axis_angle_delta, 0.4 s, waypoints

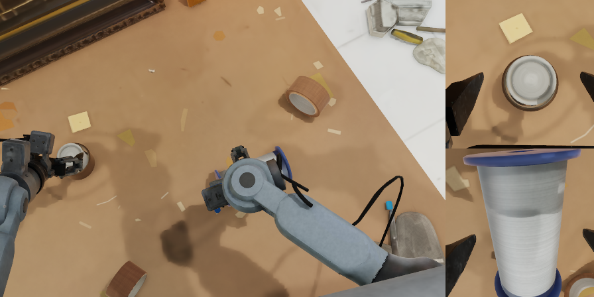R 385 -63 70, 29 -13 -95, 95 14 27, 101. L 530 336 118, 54 -21 -82, -37 -93 0, 90. Camera 112 67 1190, 30 -7 -95, -24 -97 0

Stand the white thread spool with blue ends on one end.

right position: 0.8 -0.1 -3.5; rotation: -0.42 0.78 -0.47 0.4; gripper: 10.1
left position: 0.0 0.0 0.0; rotation: 0.99 0.12 -0.11 0.1; gripper: 9.0
